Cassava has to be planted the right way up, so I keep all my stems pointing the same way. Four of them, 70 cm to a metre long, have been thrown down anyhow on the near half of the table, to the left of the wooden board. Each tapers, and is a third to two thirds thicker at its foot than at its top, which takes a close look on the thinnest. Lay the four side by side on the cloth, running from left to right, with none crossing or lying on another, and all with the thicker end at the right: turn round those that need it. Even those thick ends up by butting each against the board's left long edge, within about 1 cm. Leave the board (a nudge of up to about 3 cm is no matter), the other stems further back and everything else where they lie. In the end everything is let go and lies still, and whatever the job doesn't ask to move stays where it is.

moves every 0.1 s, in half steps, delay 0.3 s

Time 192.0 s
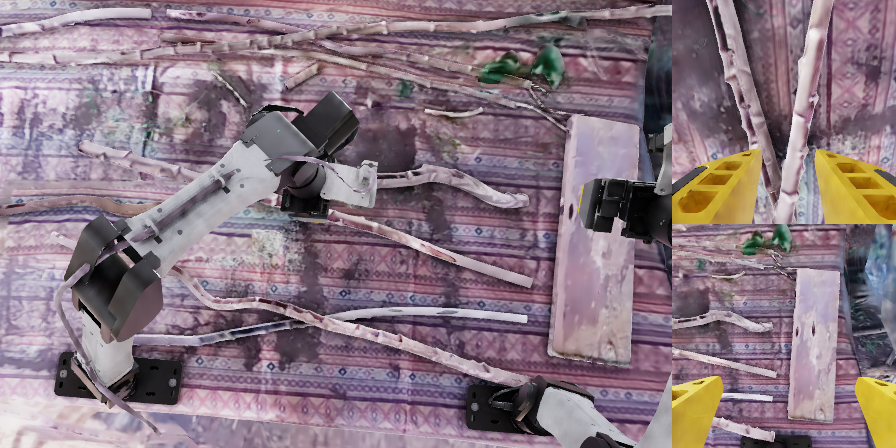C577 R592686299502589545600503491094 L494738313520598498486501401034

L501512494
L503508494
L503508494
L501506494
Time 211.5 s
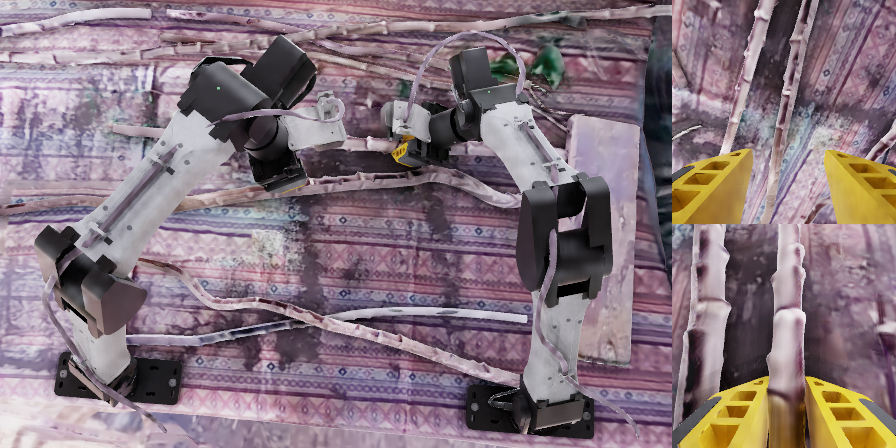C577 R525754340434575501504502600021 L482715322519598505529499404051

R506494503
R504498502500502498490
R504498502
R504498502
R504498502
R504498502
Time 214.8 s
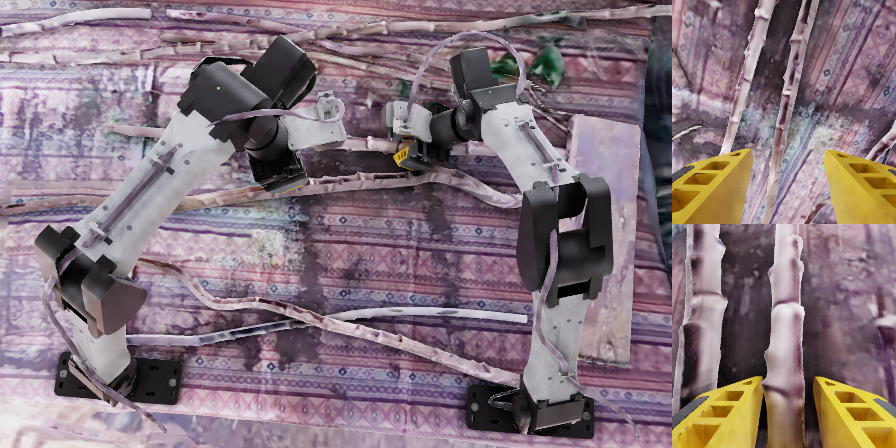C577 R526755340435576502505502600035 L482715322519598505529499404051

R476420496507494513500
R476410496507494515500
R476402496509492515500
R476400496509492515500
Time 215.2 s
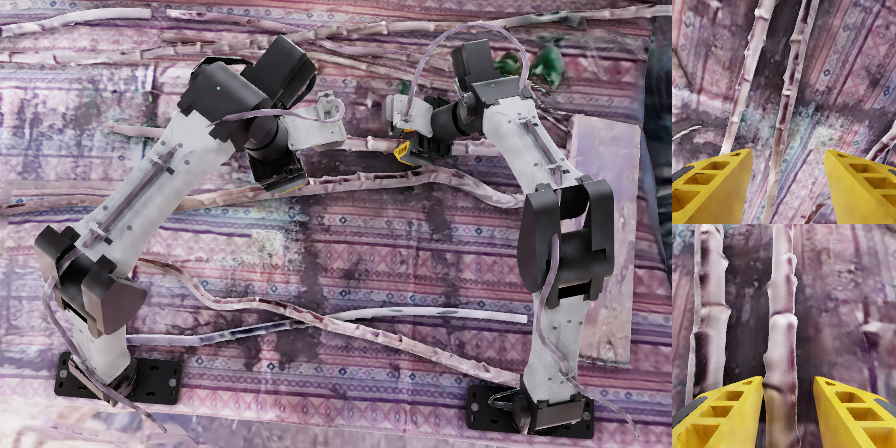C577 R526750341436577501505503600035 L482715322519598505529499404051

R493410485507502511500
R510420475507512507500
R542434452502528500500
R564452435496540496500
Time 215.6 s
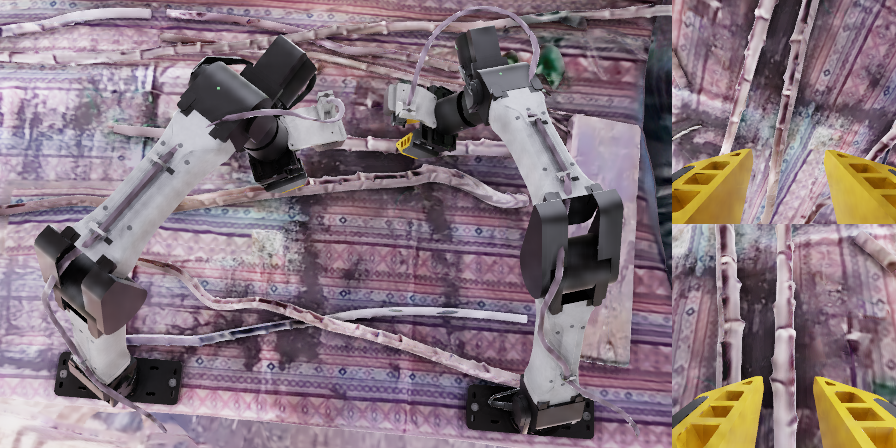C577 R526739341436576503506501600035 L482715322519598505529499404051

R590462417491554491500
R602462409487564489500
R613458401485572489500 L500524500500510500500
R617458404485576489500 L500548500500520500500
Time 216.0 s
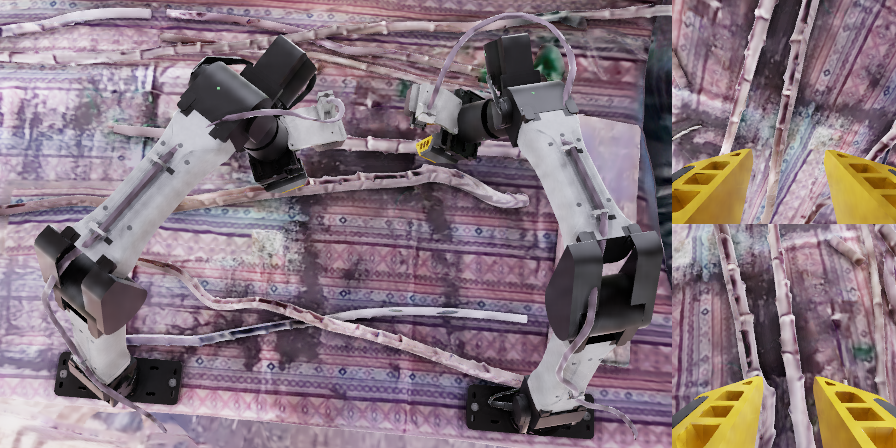C577 R537729333442580517526498597035 L482715322519598505529499404051

R615460400483576490500 L495588492498530504500
R613462399481574490500 L491608485496536504500
R607462405483572492500 L492608481494530501500
R602464411482570494500 L492600481494520499500
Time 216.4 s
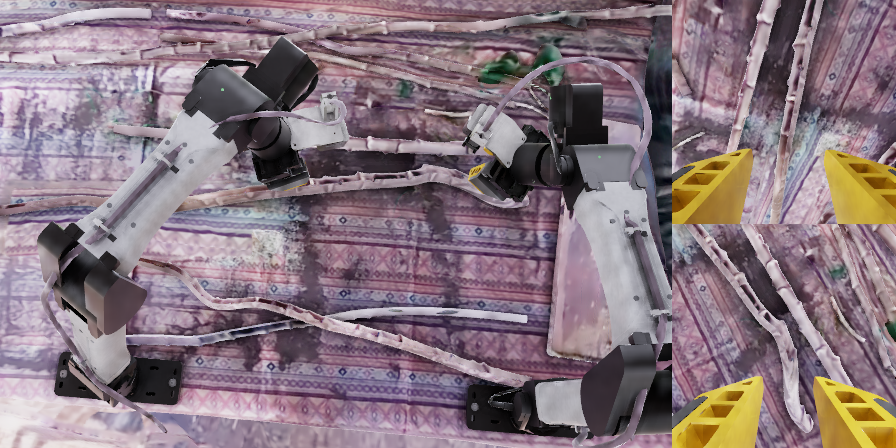C577 R559719318462586534563498578035 L483722324520598506523501403051

R587474421484560499500 L494580481494512499500
R572478436488550499500 L494566477492508501500
R548480458494534501500 L496540480492506501500
R532476473498524502500 L498524482492504499500
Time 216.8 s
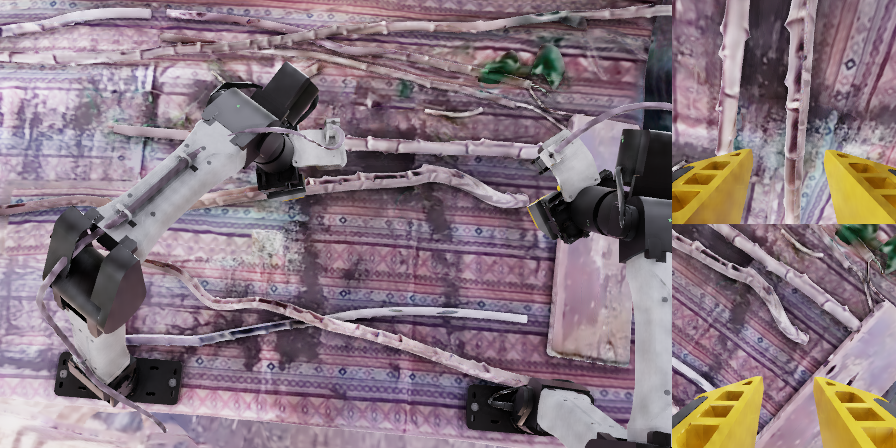C577 R579711302483592536589499546035 L483739324520598504513502401051

R511480491502512504500 L497514484494504499500
R496488500504502504500 L499512484494504499500
R488492505505496506500 L497512484494504499500
R486494505505496506500 L499510484494504499500
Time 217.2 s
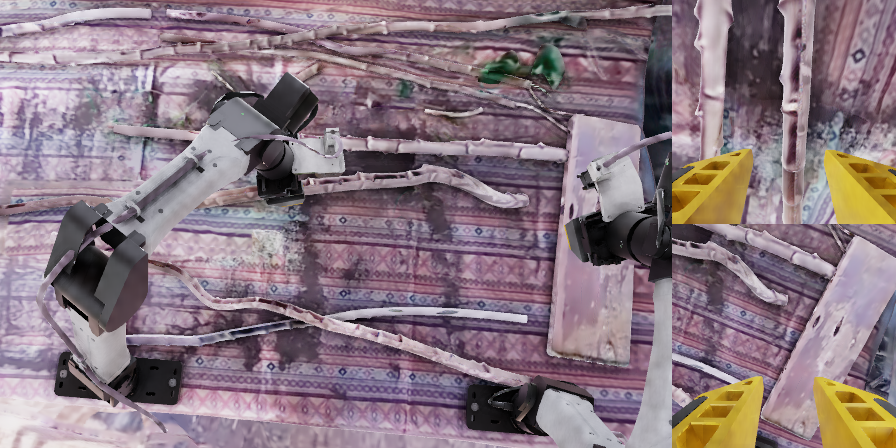C577 R589708295492594533596498527035 L482743324519598504512501401051

R486494505505494506500 L499508488
R484494505505494506500 L501502492
R484494505505494506500 L501502494
R486496505503494506500
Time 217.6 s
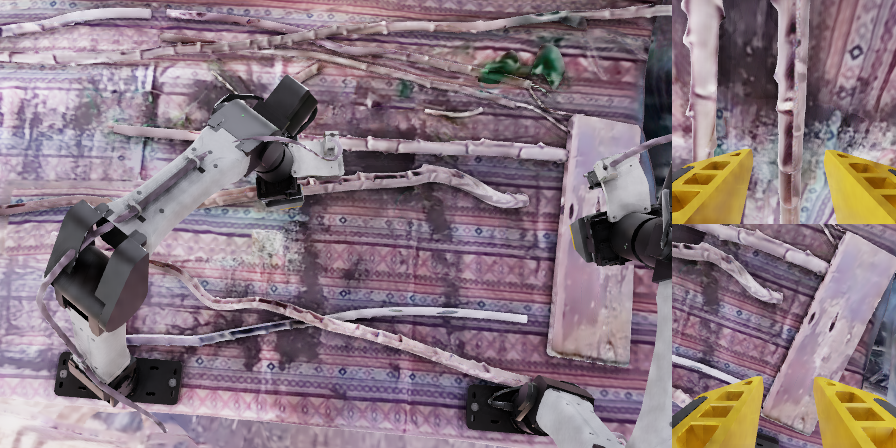C577 R589708295493594533596498526035 L482744323519598502511500401051

R488498503504494504500
R492498503
R494500501
hold
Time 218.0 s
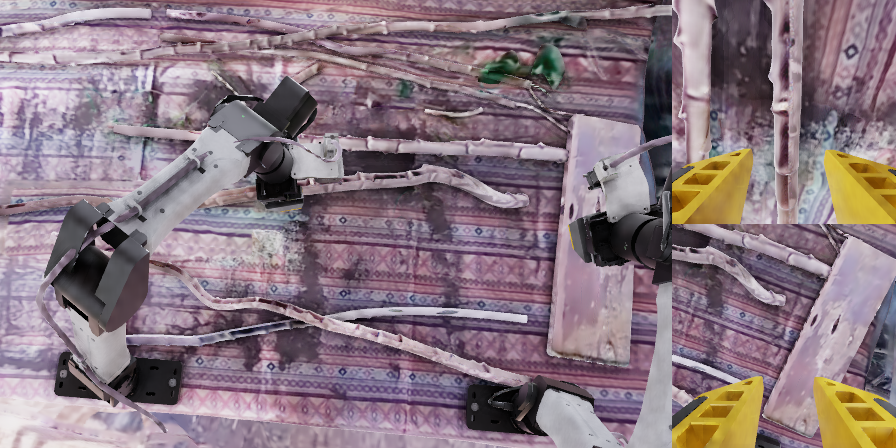C577 R588708295491593535596500527035 L482744322520598501510499401051

hold
hold
hold
hold
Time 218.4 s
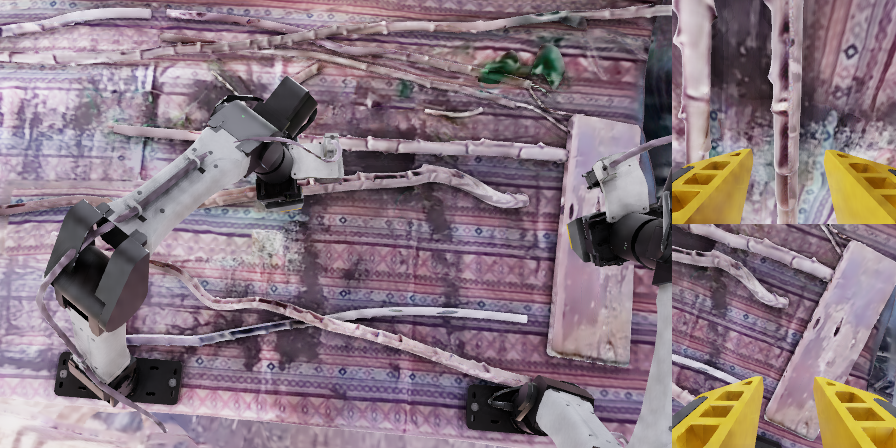C577 R587707295490593536596500528035 L482744322520598501510499401051

L500520496500502500500
L499540494500506500500
L499552492
L499556494
L498552496
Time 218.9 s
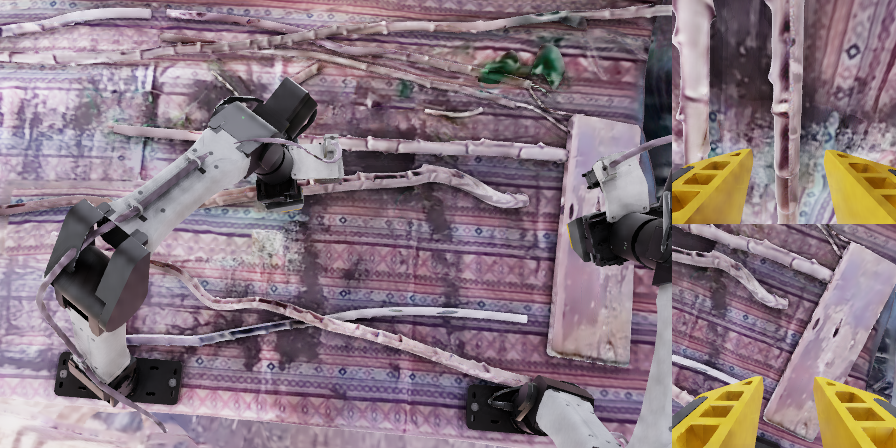C577 R587707296490593536596500528035 L482747322520598501510499400051

L498546496
L500534496
L500528498
L500522498
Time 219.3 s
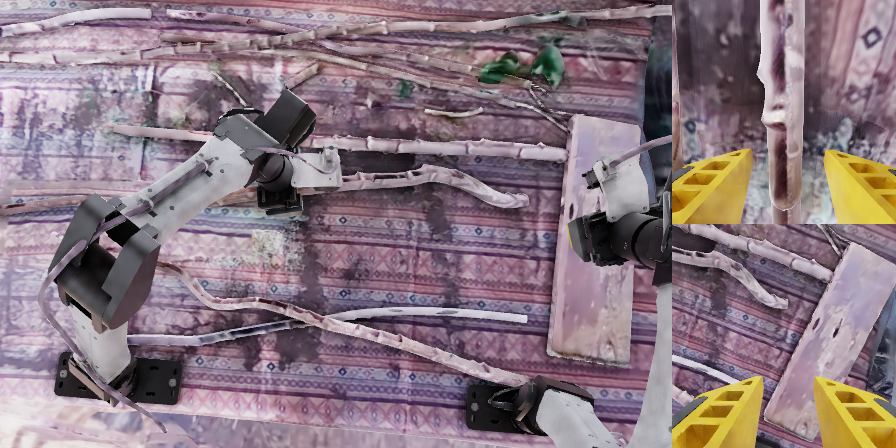C577 R587707296490593536596500528035 L481754321520598501508499400051

L500518498
L500514498498500500460
L502510498498500500460
L502510498498500500470
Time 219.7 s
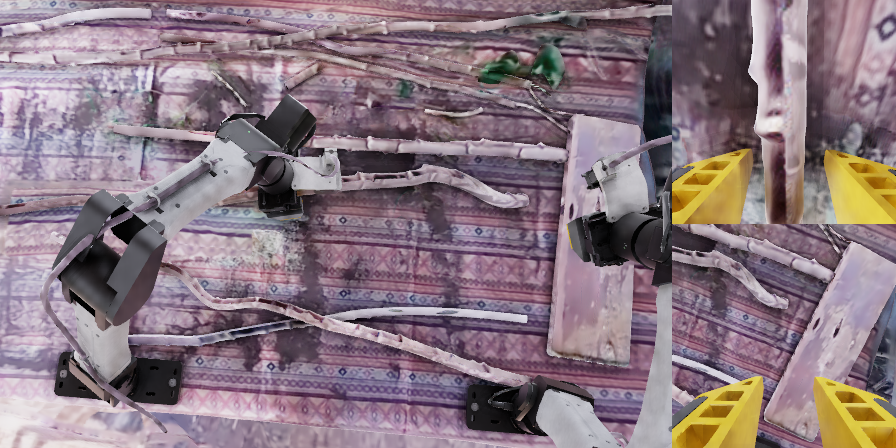C577 R587707295490593536596500528035 L481757321520598501508499400051

L500510496498500500477
L500510496498500502477
L500510496496500502477
L500510496
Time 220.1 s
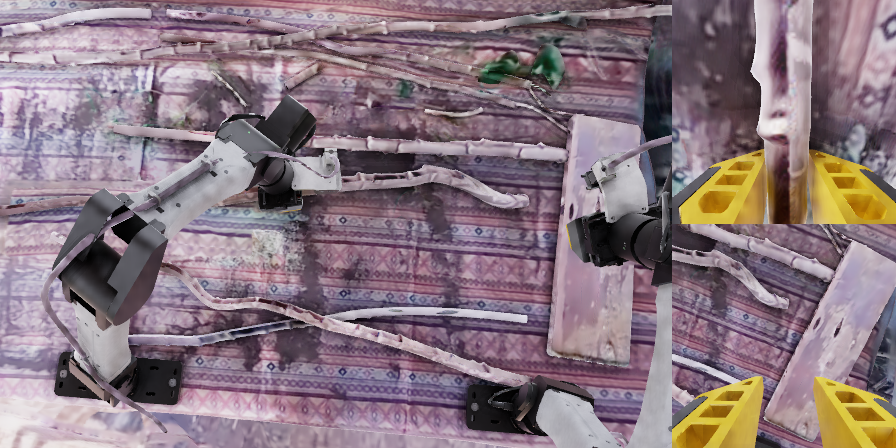C577 R587707295490593536596500528035 L481757321520598502508500400024

L500510496
L500492496
L500476498
L502458500
L503444506
L509446517508500497490
L512452523512500495490
L514456525513502493490
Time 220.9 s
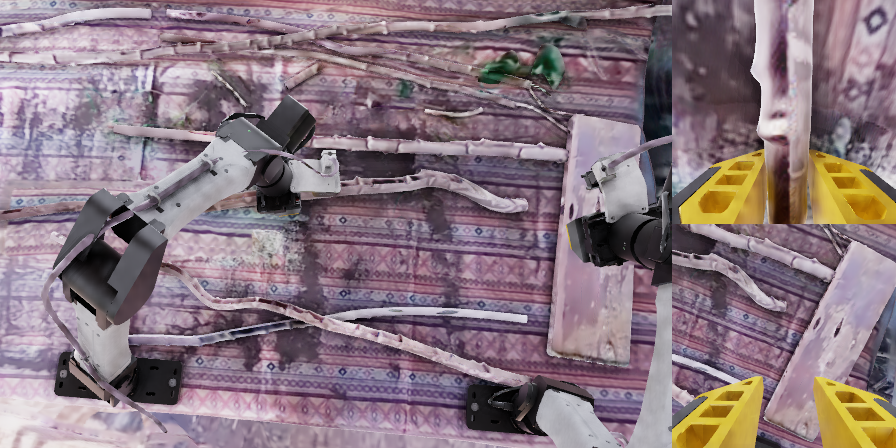C577 R587707295490593535596500528035 L480756319518598496509494401024

L514456525513502493490
L514456525513502493490
L514456523513502493490
L514460521513500493490
L509468515510500495490
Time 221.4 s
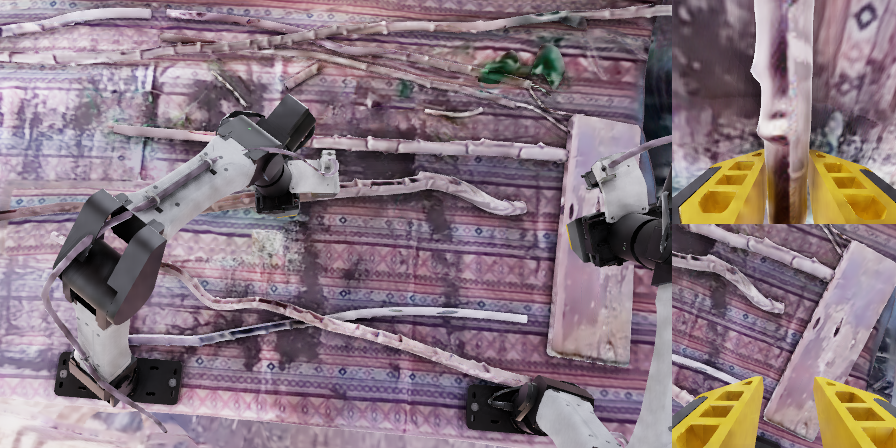C577 R587707295490593535596500528035 L480755318517598495508493401024

L505472510508500497490
L505476508506500497490
L503482506
L502490502
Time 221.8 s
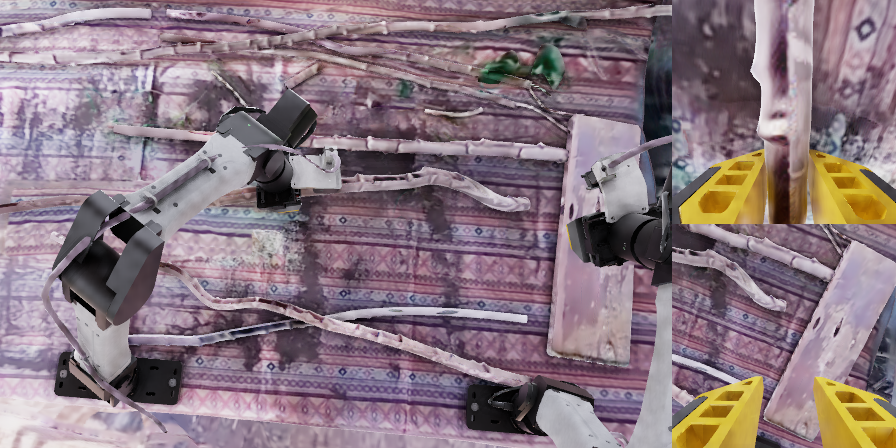C577 R587707295490593535596500528035 L481753320518598498508496400024

hold
hold
hold
L513502509500508500490
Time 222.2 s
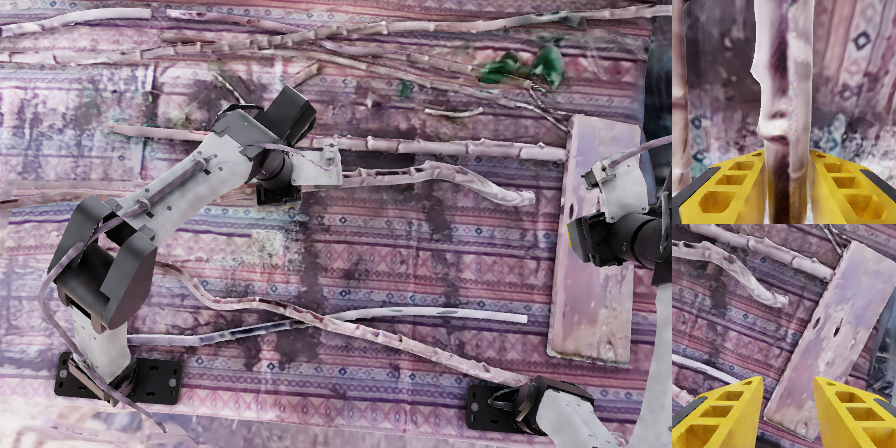C577 R587707295490593535596500528035 L481750321520598500508499400024

L528502519500518500490
L556526527500526500490
L576564525496530504490
L564582500489524507490
L546574482489514509490
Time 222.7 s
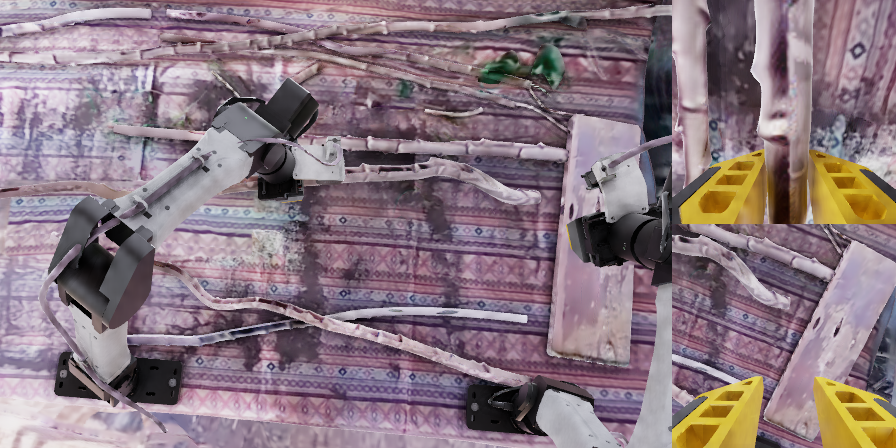C577 R587707295490593535596500528035 L486745326522597504502503400024

L528550482492506505490
L521534492494502503490
L512534497494500503490
L505542492492498505490
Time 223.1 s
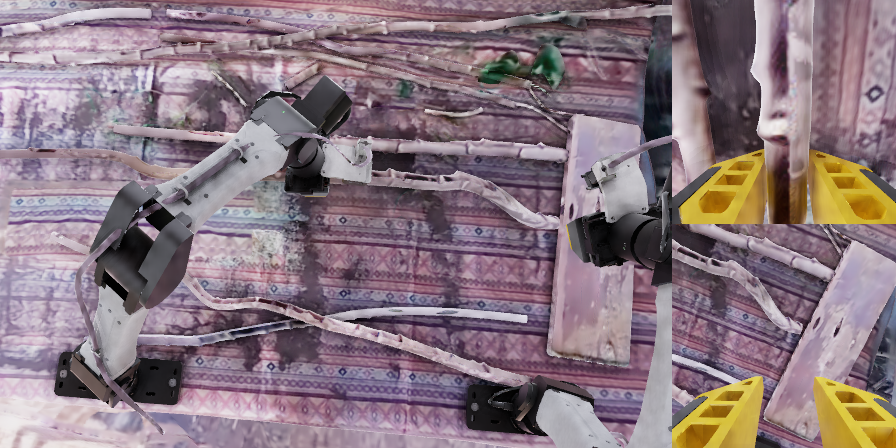C577 R587707295490593535596500528035 L495752326520598499491501400024

L495550490490498505490
L489552489490498505490
L489552489490498505490
L491552487489498507490
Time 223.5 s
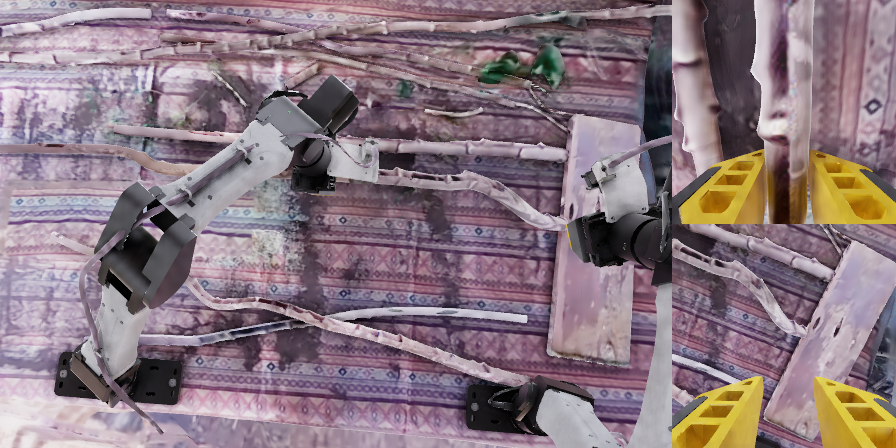C577 R587707295490593535596500528035 L496751327521598501491503400024

L489552483489498507490
L489552483489498507490
L487552483487498507490
L488552481487498509490
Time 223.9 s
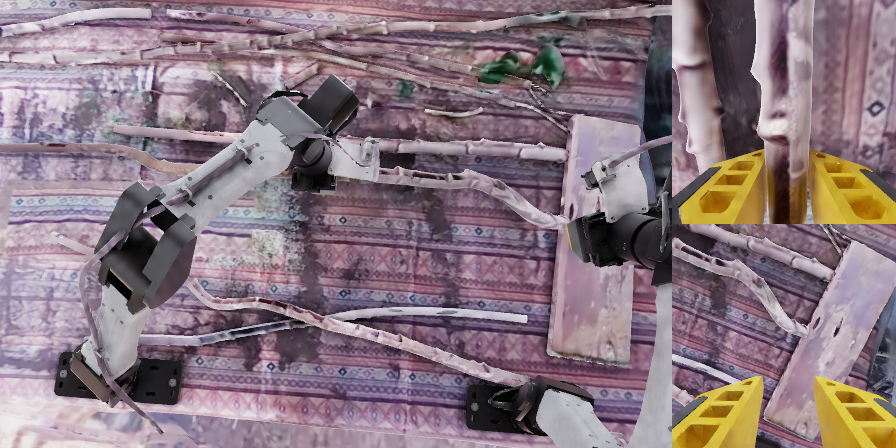C577 R587707295490593535596500528035 L497751327522597502491504400024

L489548483489500507490
L491534487492500505490
L497516494
hold
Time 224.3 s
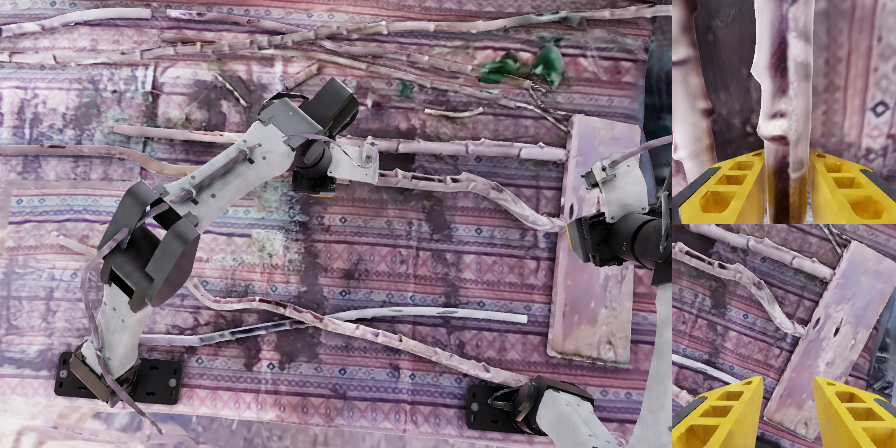C577 R587707295490593535596500528035 L496756326520598499491501400024

L502502498
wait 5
L499500508502498500539
L499498516506496499539
L502478518508496497528
L498460518510498499500
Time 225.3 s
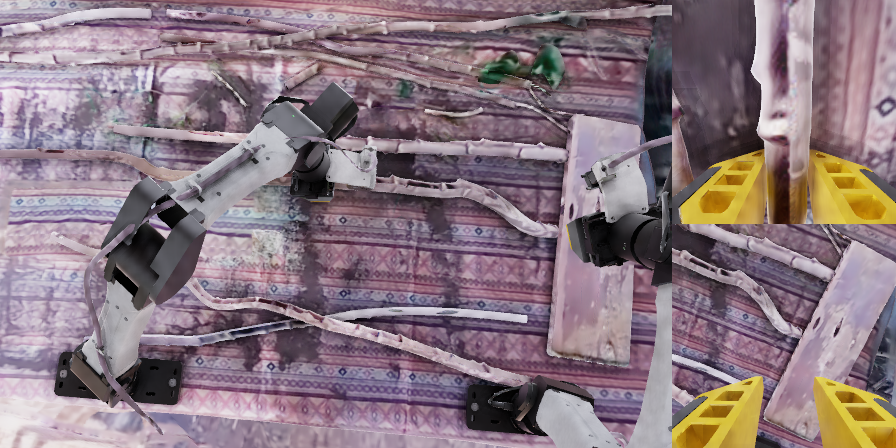C577 R587707295490593535596500528035 L495757325519598497491499400034

L497448516510498499500
L498436518510498499500
L496420518510498499500
L498406520512498497500
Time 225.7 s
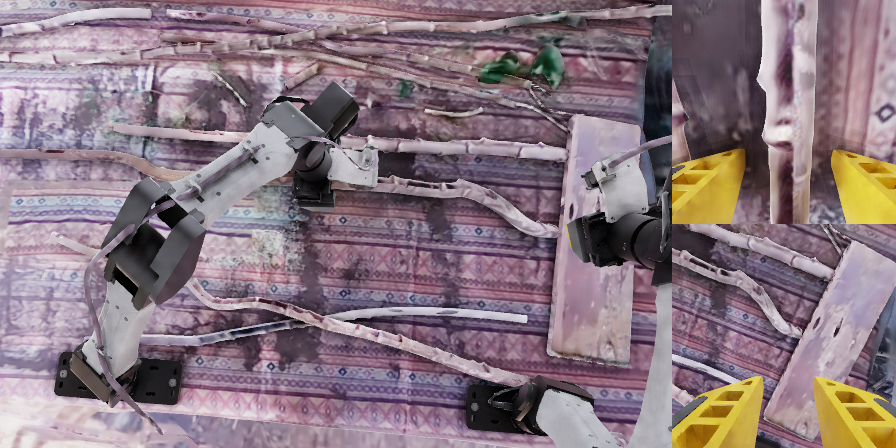C577 R587707295490593535596500528035 L496756326521598498491499400061

L500392520514498495500
L498380518514498495500
L485378489514500495500
L470382457515502493500
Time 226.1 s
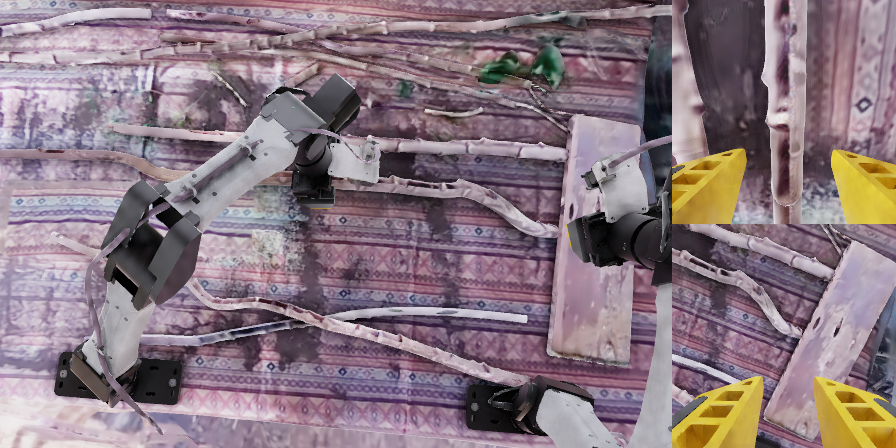C577 R587707295490593535596500528035 L496749325519598495491497400061

L449406413510502497492
L432434380504504500492
L430464361502506502491
L430478361502506502495
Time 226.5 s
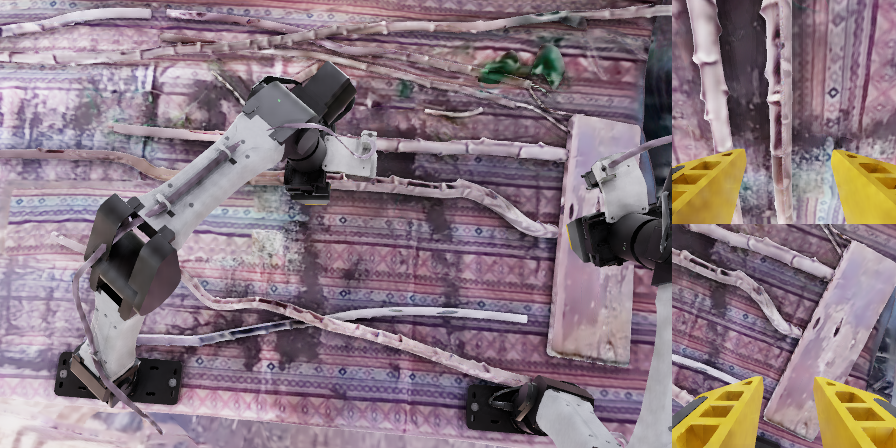C577 R587707295490593535596500528035 L492734320521598498491500400058

L428482363502504502493
L427484365502504502495
L432498378504502500493
L436514388506500501495
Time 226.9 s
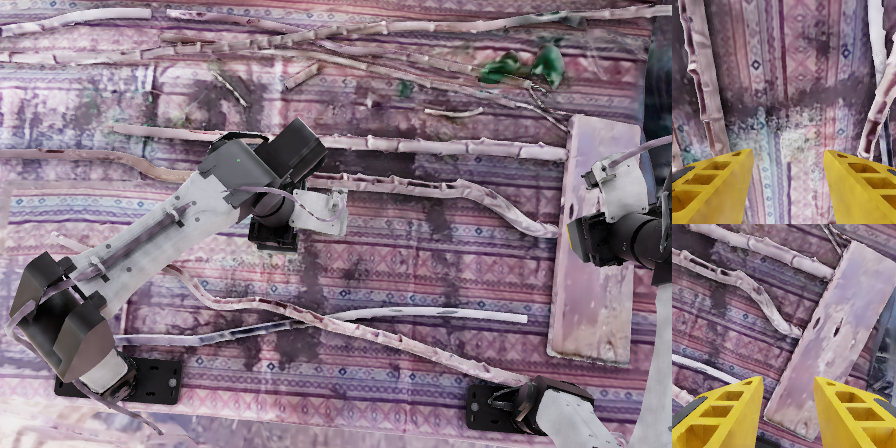C577 R587707295490593535596500528035 L481730295519598494486497401048

L454544432506498501493
L470566471506496503495
L480568496504494504493
L478558498503496508495
